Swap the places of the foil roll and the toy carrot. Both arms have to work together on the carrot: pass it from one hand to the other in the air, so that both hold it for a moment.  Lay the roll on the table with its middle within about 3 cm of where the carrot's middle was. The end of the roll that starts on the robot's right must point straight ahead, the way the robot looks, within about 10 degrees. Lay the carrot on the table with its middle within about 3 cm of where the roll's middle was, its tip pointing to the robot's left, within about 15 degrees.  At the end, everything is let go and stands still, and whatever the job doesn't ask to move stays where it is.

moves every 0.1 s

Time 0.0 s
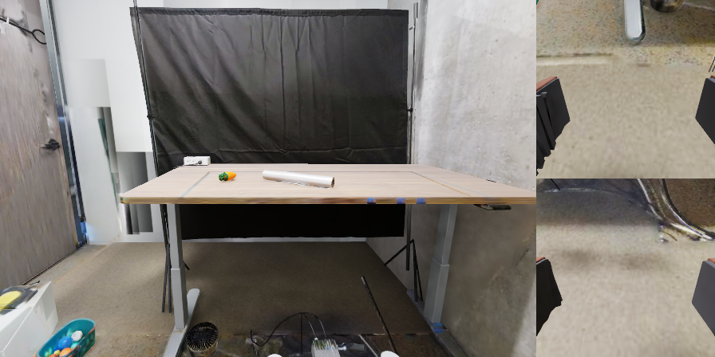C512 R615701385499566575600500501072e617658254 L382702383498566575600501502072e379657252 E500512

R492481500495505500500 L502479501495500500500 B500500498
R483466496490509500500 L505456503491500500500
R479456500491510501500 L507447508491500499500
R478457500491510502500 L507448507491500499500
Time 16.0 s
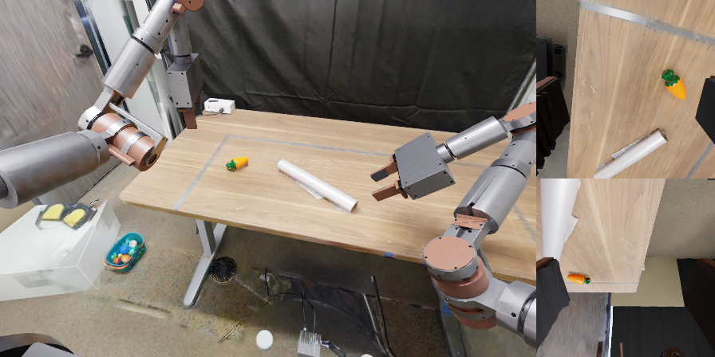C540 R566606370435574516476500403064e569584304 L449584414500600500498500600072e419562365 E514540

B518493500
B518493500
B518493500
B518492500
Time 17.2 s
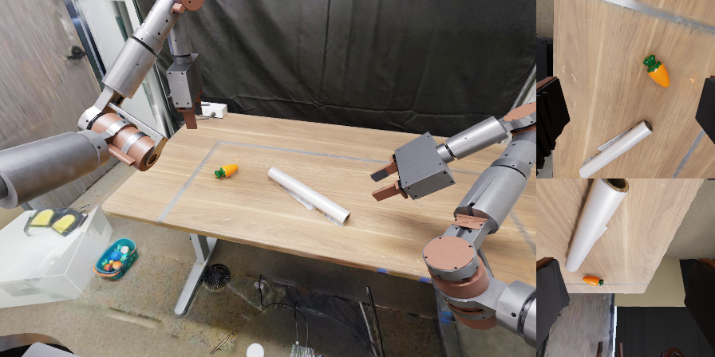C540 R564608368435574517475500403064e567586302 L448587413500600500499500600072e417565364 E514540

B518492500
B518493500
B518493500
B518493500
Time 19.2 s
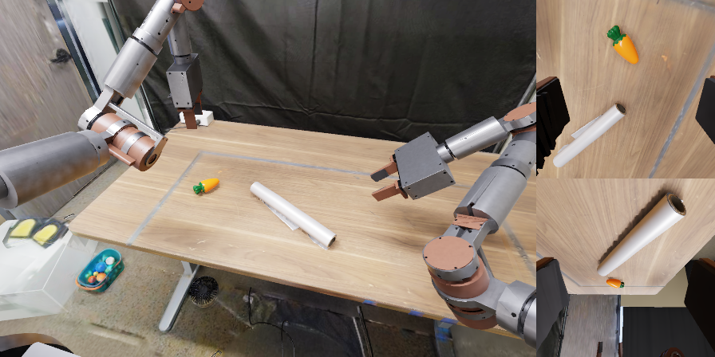C541 R572603367435574517475500403064e574581301 L455581412500600500498500600072e424560363 E514540

B513494500
B508496500
hold
hold
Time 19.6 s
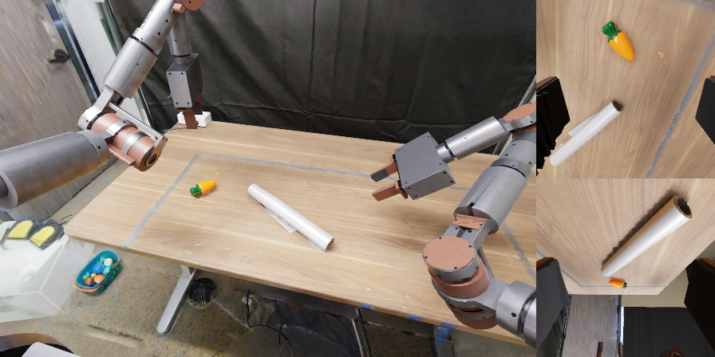C540 R567605367435574517474500403064e569584301 L451584413500600500499500600072e420563365 E514540

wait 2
L501504501501498500500e502504499
L504517503501493500500e507517497
L506535503501488499500e513533493
L506549501501483498500e516547488
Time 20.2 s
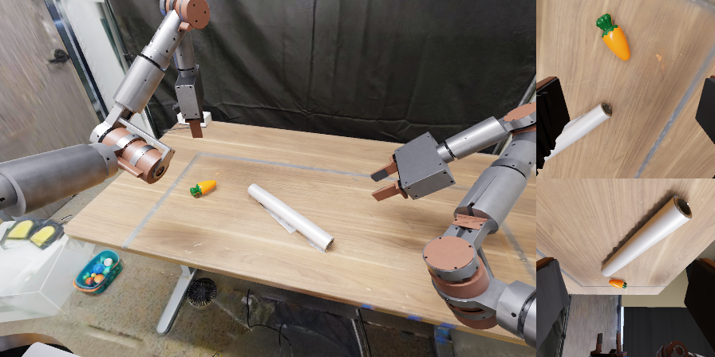C540 R567605367435574517474500403064e569584301 L452592414500600502489498599072e422570363 E514540

L503559498500478498500e517554483
L497564494499476499500e517556478
L491566489498476500500e515554474
L489560485497477500500e513547474
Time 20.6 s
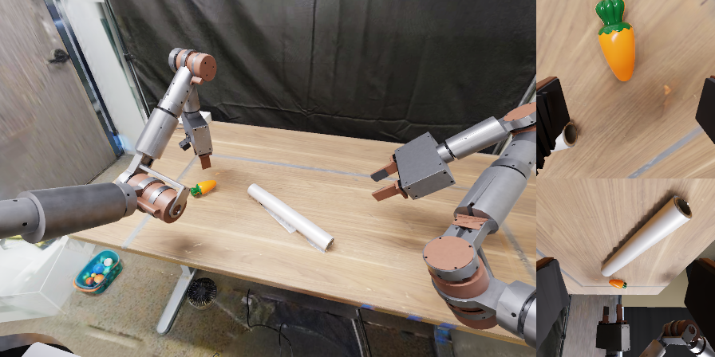C540 R567605367435574517474500403064e569584301 L450621412501600502450498587072e430595354 E514540

L488547485497481501500e509535477
L491529490498489501500e505521486
L497511496499496500500e502508494
hold
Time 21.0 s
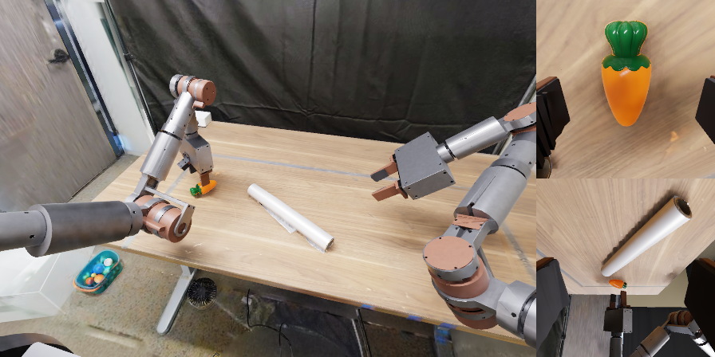C540 R567605367435574517474500403064e569584301 L447632408499600500438500579072e432604348 E514540

hold
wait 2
L505503502
L509506505
L510506506
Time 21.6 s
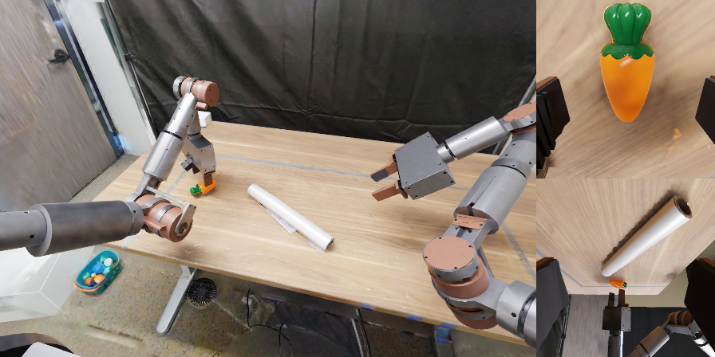C540 R567605367435574517474500403064e569584301 L449634410500600500438500578072e433603348 E514540

L507503504e516494496
L504506502e517497493
L506511501
L505512502
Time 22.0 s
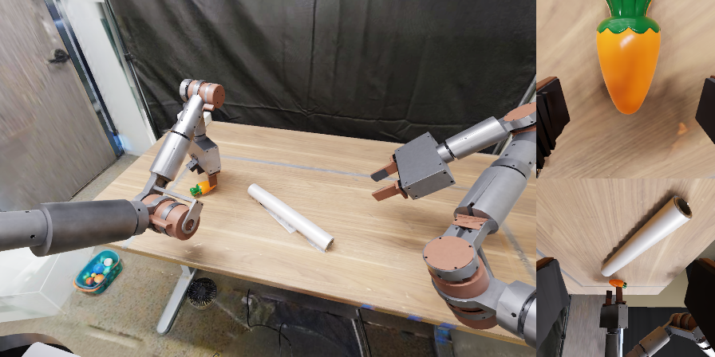C540 R567605367435574517474500403064e569584301 L452636412500600501438499579072e437602346 E514540

L503508502
L501509500
L501512500e508503493
L501514500e509502493
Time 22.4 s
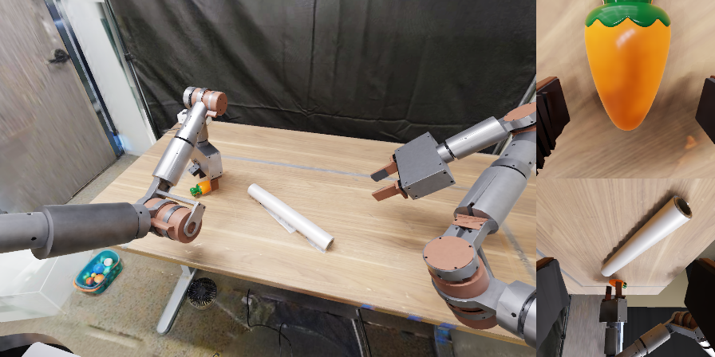C540 R567605367435574517474500403064e569584301 L452641412500600501438499578072e439604345 E514540

L502510499
L500504500500499500495
L500501500500499500495
L500499500500500500491
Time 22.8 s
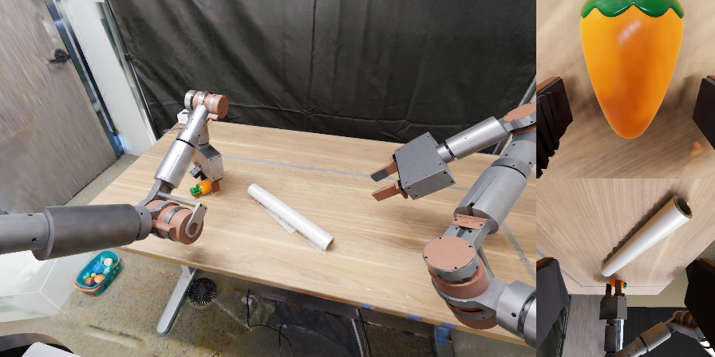C540 R567605367435574517474500403064e569584301 L453643412500600501438499578066e439604344 E514540

L500499500500500500495
L500500500500500500491
L500500500500500500495
L500499500500500500491
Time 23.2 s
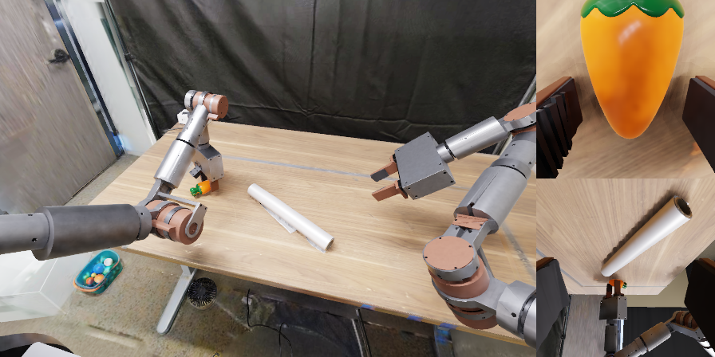C540 R567605367435574517474500403064e569584301 L453643412500600501438499578055e439604344 E514540

L500499500500500500495
L500500500500500500491
L500500500500500500495
L500500500500500500491
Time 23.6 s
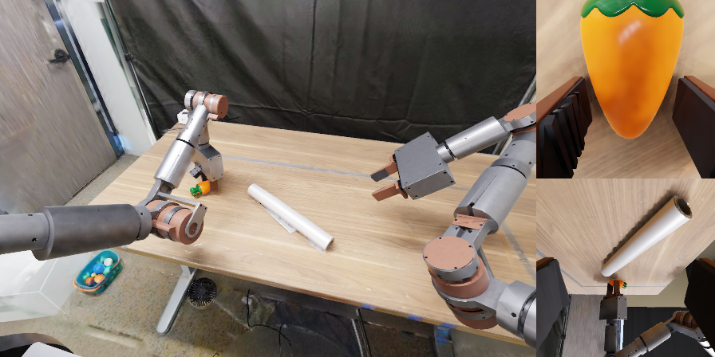C540 R567605367435574517474500403064e569584301 L453643412500600501438499578043e439604344 E514540

L500500500500500500495
L500499500500500500491
L500499500500500500495
L500500500500500500491
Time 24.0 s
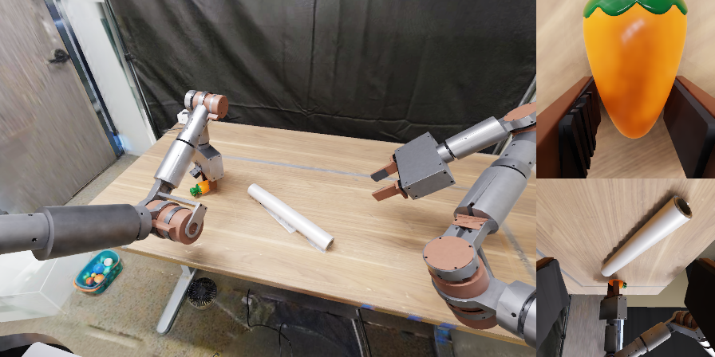C540 R567605367435574517474500403064e569584301 L453643412500600501438499578034e439604344 E514540

L500500500500500500495
L500499500500500500491
L500500500500500500495
L500500500500500500491
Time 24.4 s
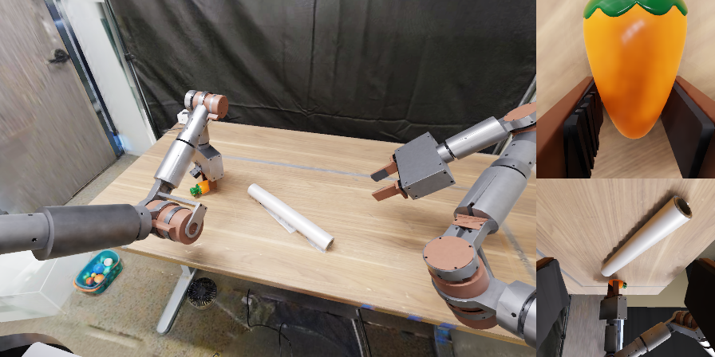C540 R567605367435574517474500403064e569584301 L453643412500600501438499578033e439604344 E514540

L500500500500500500495
L500499500500500500495
L506484497500508500495
L511469495500516500506
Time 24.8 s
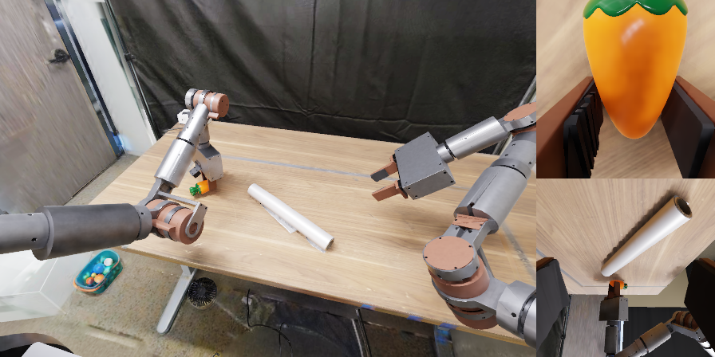C540 R567605367435574517474500403064e569584301 L454640411500600500444500583033e440603344 E514540

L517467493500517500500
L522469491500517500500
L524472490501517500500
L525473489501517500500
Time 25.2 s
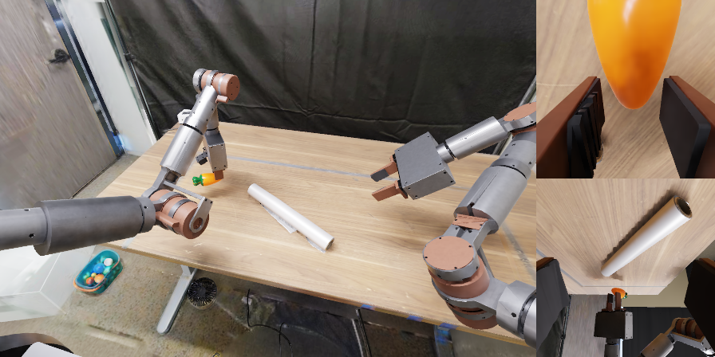C540 R567605367435574517474500403064e569584301 L463627407500600500468500595030e444597345 E514540

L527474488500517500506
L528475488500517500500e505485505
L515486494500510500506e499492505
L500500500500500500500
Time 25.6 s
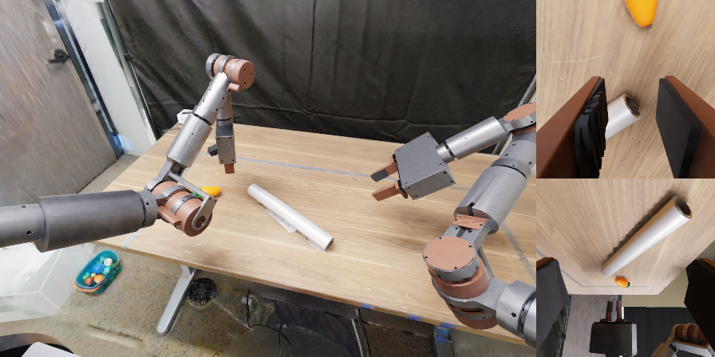C540 R567605367435574517474500403064e569584301 L473619403500600500487500599026e447592346 E514540

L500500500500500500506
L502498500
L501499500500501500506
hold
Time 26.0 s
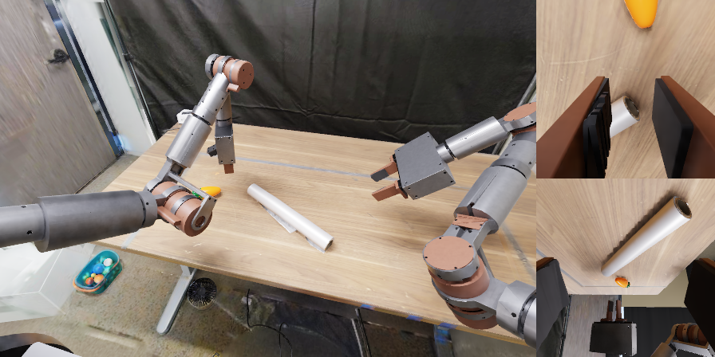C540 R567605367435574517474500403064e569584301 L472619403500600500487500599022e447592346 E514540

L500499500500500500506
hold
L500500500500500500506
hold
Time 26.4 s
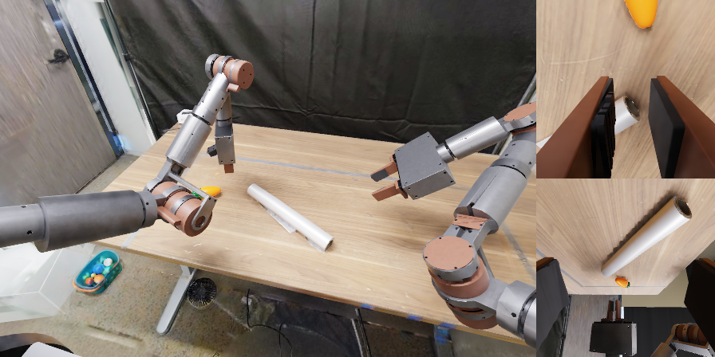C540 R567605367435574517474500403064e569584301 L472619403500600500487500599018e447592346 E514540

L500499500500500500506
hold
L500500500500500500506
hold
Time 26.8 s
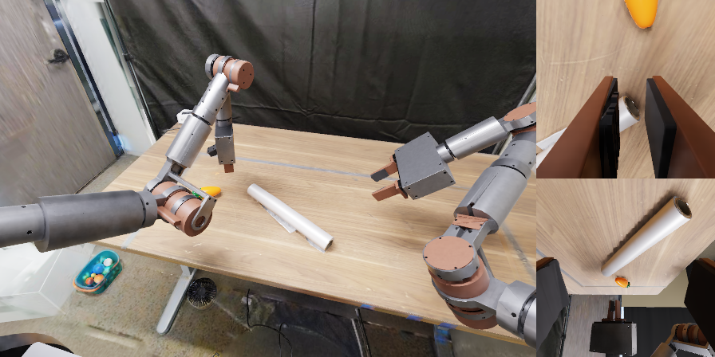C540 R567605367435574517474500403064e569584301 L472619403500600500487500599014e447592346 E514540

L500499500500500500506
hold
L500500500500500500506
hold
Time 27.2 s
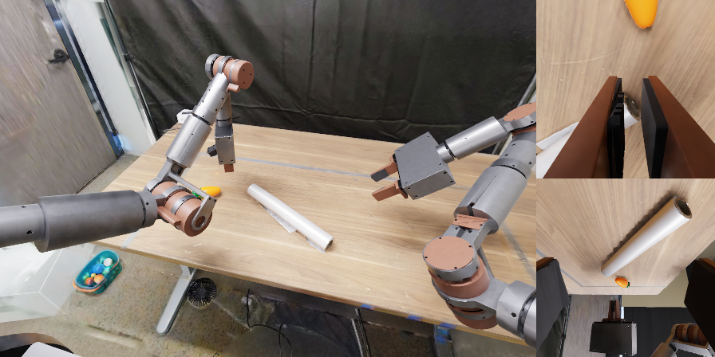C540 R567605367435574517474500403064e569584301 L472619403500600500487500599009e447592346 E514540

L500500500500500500506
hold
L500499500500500500506
hold
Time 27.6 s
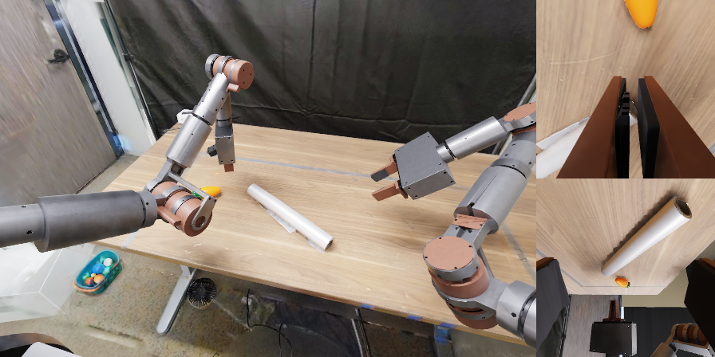C540 R567605367435574517474500403064e569584301 L472619403500600500487500599005e447592346 E514540

L500500500500500500506
hold
L500499500500500500506
hold
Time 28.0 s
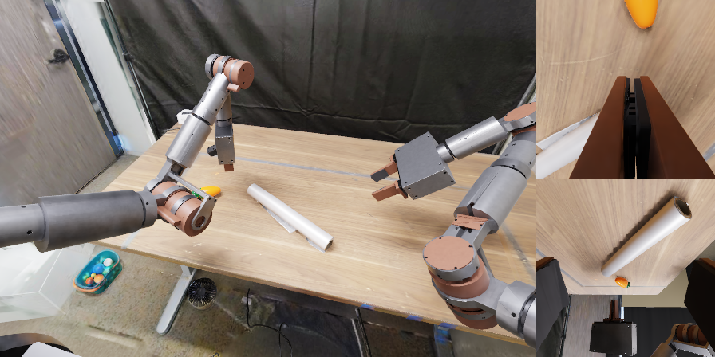C540 R567605367435574517474500403064e569584301 L472619403500600500487500599001e447592346 E514540

L500500500500500500506
hold
hold
hold
L494503501500498500536
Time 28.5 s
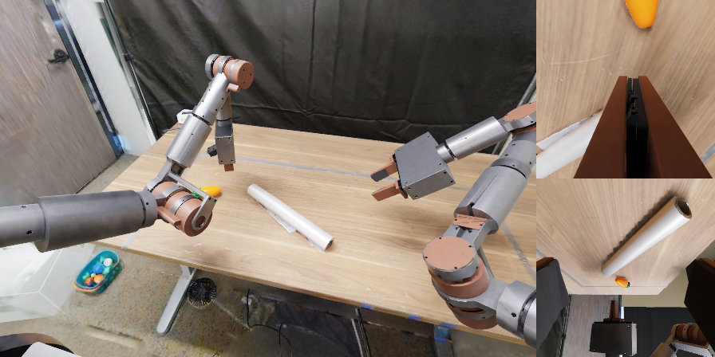C540 R567605367435574517474500403064e569584301 L472619403500600500487500599009e447593346 E514540

L489505501500496500536
L489506501500496500517
L489507500500496500500
L488507500500496500512e486510503
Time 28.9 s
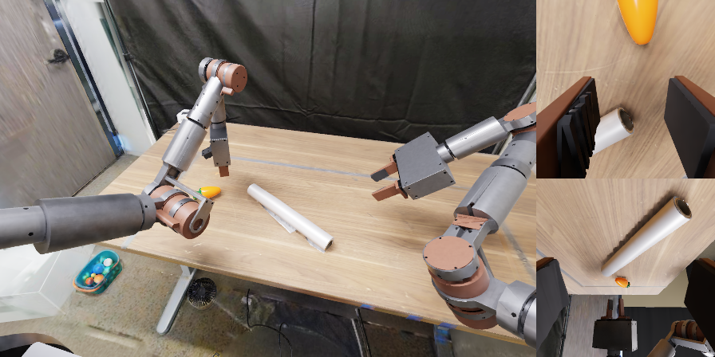C540 R567605367435574517474500403064e569584301 L468621403500600500481500598041e444595346 E514540

L488507501500496500512e484509504
L487507502500496500500
L489506501500496500500
L494503500
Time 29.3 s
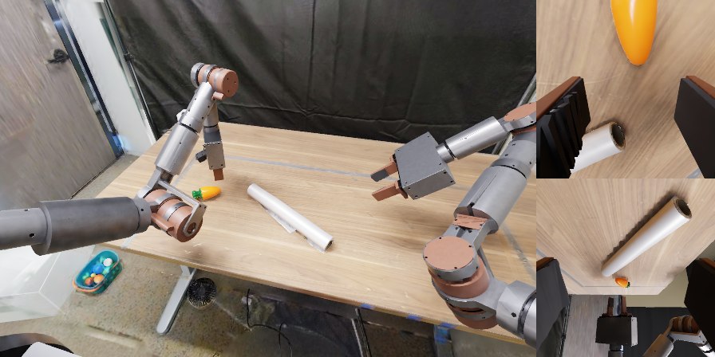C540 R567605367435574517474500403064e569584301 L463624404500600500476500597048e440599347 E514540

L494503500500499500512
L492505500500498500512
L492505500500497500500e489506502
L492504501500497500500e488505503
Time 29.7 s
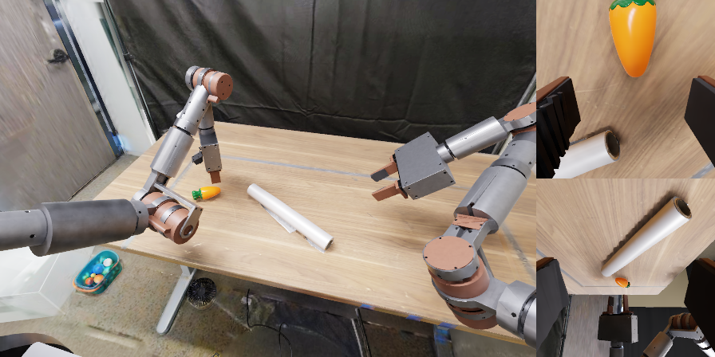C540 R567605367435574517474500403064e569584301 L460626404501600500472500596059e437601347 E514540

L492504501
L494503500500498500500
L496502500
L496502500500499500512
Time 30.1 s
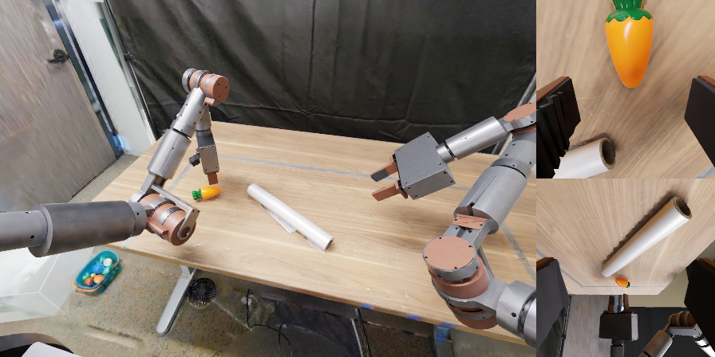C540 R567605367435574517474500403064e569584301 L458627404501600501470500595064e435602347 E514540

L495503500500498500512
L496503500
L496502501
L496501501500499500500
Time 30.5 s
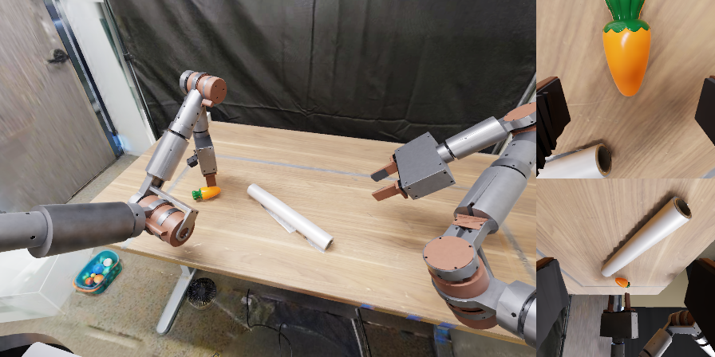C540 R567605367435574517474500403064e569584301 L456628404500600500468500595071e434603347 E514540

L497501500
L498502500500499500500
L498501500
L497501500
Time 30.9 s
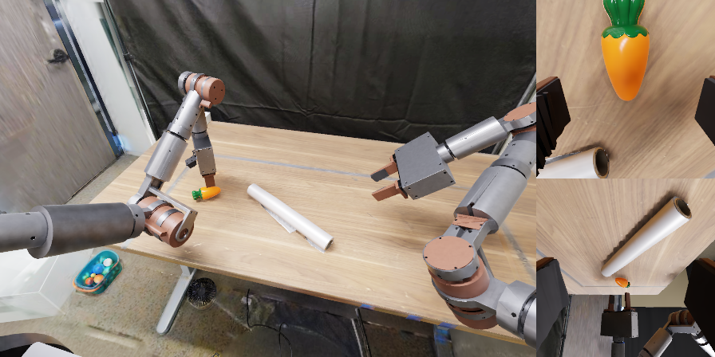C540 R567605367435574517474500403064e569584301 L455629404501600500467500594071e434604347 E514540

L497501500500499500500
L498501500
L498501500500499500500
L498501500
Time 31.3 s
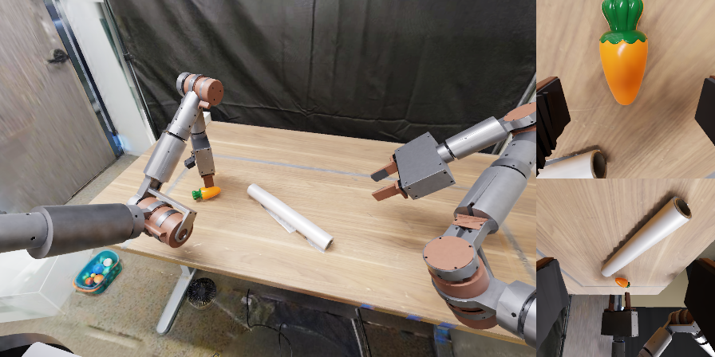C540 R567605367435574517474500403064e569584301 L454629404501600500466500594071e433604347 E514540

L498501500
L498501500500499500500
L498501500
L498501500
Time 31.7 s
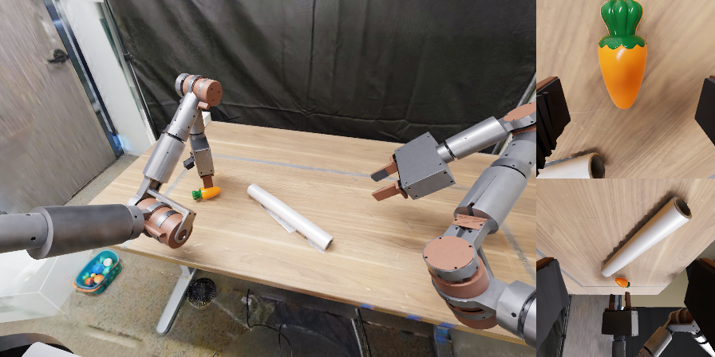C540 R567605367435574517474500403064e569584301 L453630404501600500465500594071e433605347 E514540

L498501500
hold
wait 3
L503504500500499500500
L507509499
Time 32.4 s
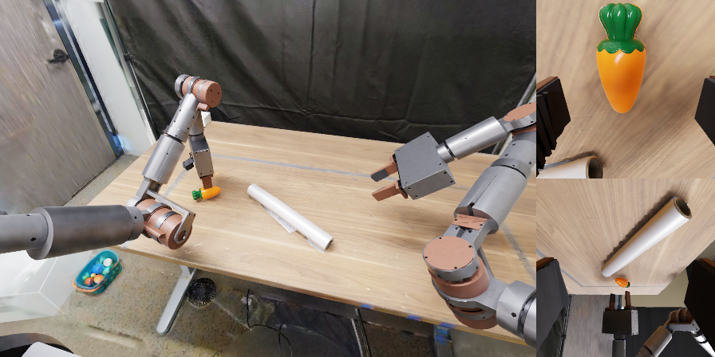C540 R567605367435574517474500403064e569584301 L453631404500600500464500593071e432606346 E514540

L507509499
L505508499
L503508499
L502508499
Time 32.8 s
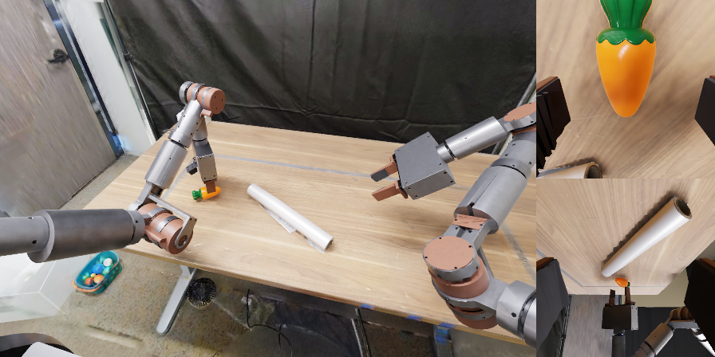C540 R567605367435574517474500403064e569584301 L455635404501600500464500593071e433608345 E514540

L502507500
L502507500
L501506499
L501506499
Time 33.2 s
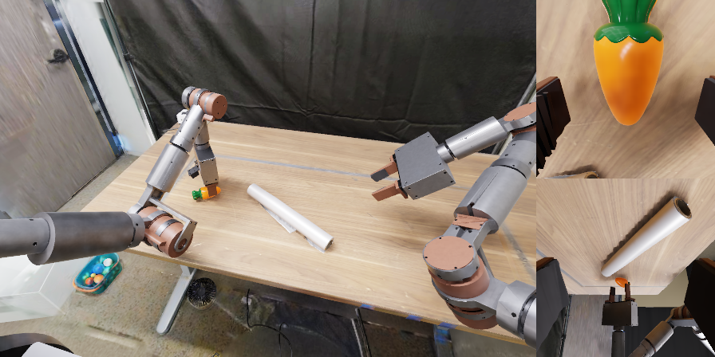C540 R567605367435574517474500403064e569584301 L455638404500600500464500593071e433609344 E514540

L501504500
L500503500
L500504500
L500504500
